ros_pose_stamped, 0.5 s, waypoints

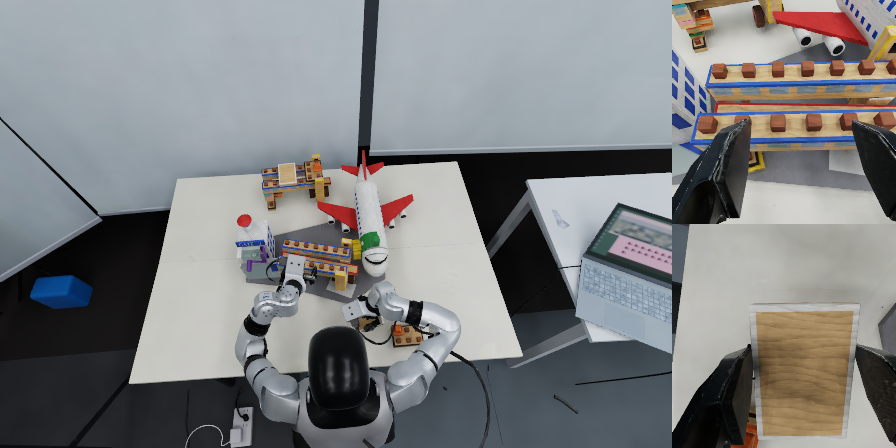R 225 -78 74, -10 30 -95, 97 24 -3, 63. L 368 84 194, 83 -24 -51, -28 -96 -1, 65. Camera -83 6 1153, 52 -3 -85, -9 -100 -2
right_pose: {position: {x: 0.2247, y: -0.0777, z: 0.0745}, orientation: {x: -0.612, y: -0.774, z: -0.088, w: 0.136}}
right_gripper: {position: 0.0631}
left_pose: {position: {x: 0.3680, y: 0.0839, z: 0.1936}, orientation: {x: 0.860, y: -0.127, z: 0.491, w: 0.067}}
left_gripper: {position: 0.0647}

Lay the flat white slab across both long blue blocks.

right_pose: {position: {x: 0.2173, y: -0.0480, z: 0.0554}, orientation: {x: -0.608, y: -0.782, z: -0.083, w: 0.110}}
right_gripper: {position: 0.0508}
left_pose: {position: {x: 0.3681, y: 0.0838, z: 0.1939}, orientation: {x: 0.860, y: -0.125, z: 0.490, w: 0.066}}
left_gripper: {position: 0.0659}
